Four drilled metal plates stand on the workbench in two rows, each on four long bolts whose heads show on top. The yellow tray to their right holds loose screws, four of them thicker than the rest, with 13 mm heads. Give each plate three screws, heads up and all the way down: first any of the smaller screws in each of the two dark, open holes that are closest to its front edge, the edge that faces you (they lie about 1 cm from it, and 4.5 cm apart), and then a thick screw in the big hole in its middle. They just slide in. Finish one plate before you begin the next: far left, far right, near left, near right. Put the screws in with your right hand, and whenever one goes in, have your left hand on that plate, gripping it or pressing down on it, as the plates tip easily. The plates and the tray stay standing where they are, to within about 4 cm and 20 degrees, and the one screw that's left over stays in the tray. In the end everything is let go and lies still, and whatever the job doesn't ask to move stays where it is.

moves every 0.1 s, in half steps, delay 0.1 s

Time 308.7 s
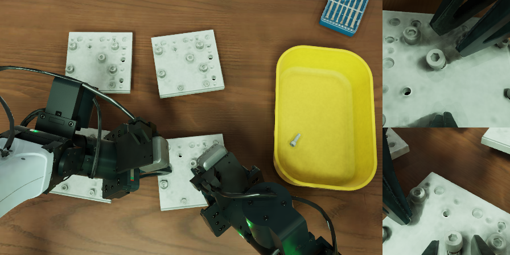C572 R507667281446558561576502565019 L493672282580560498505489401000

R499444510504504497500 L486526500496496512500
R501456508501502494500 L486526500496496512500
R501456506501502494500 L488526500498496512500
R496450512504502499500 L488526500498496512500
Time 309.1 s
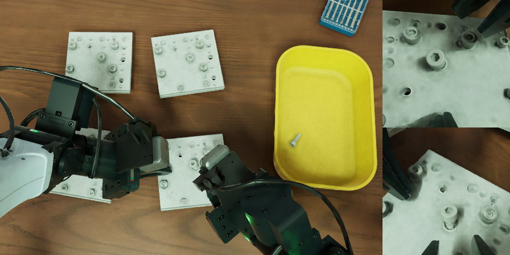C572 R510667278452568556577502564019 L493672282580560498505489401000

R494450515508502501500 L486526498496496512500
R494454513508502501500 L486526498496496512500
R496458512506502499500 L486526498496496512500
R496458512506502499500 L486526498496496512500
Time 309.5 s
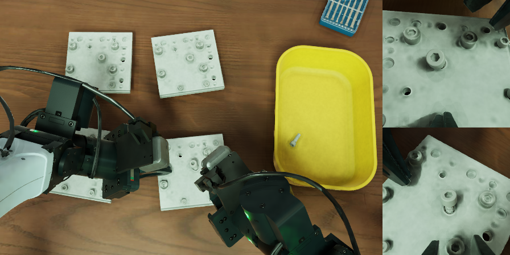C572 R512667276456573552577502564019 L493672282580560498505489401000

R492454519510502501500 L486526498496496512500
R487452523514500504500 L488526500496496512500
R485452522513500506500 L486526500496496512500
R487456521513500506500 L486526500498496512500
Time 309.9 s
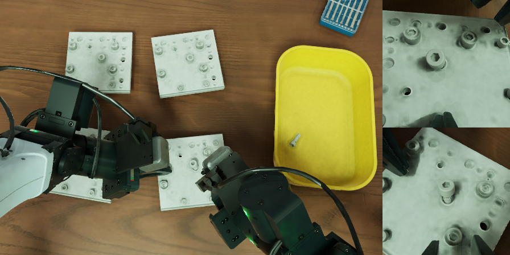C572 R513667275457574551577502563019 L493672282580560498505489401000

R485456520513500506500 L488526500498496512500
R485456520515500506500 L486526498496496512500
R488464517511500505500 L486526498496496512500
R495480511508500503500 L486526498496496512500
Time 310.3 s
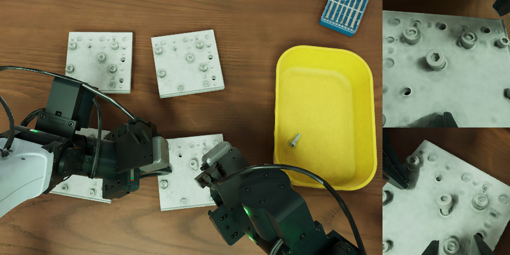C572 R512663277456571554578501563019 L493672282580560498505489401000

R497488508 L486526500496496512500
R498494504 L486526498496496512500
R498496502 L488526500498496512500
L488526500496496512500
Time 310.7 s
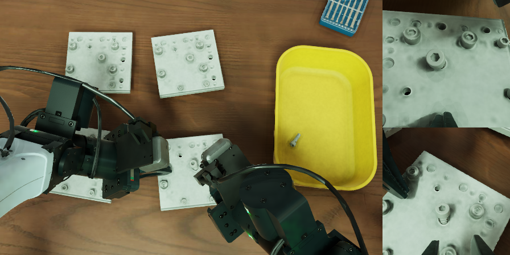C572 R511662278455570556578500563019 L493672282580560498505489401000

L486526498496496512500
L486526498496496512500
R484504514498500500494 L486526500496496512500
R468508530498500498494 L486526500496496512500
R460520541495500495491 L488526500498496512500
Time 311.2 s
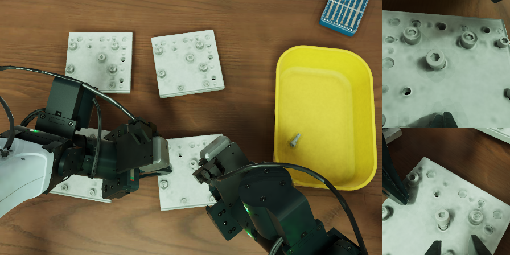C572 R509660281455569557578499563014 L493672282580560498505489401000

R463532534493500495492 L488526500496496512500
R468532526493502495494 L486526498496496512500
R478532517492502497500 L486526498496496512500
R487532510494502497500 L486526500496496512500
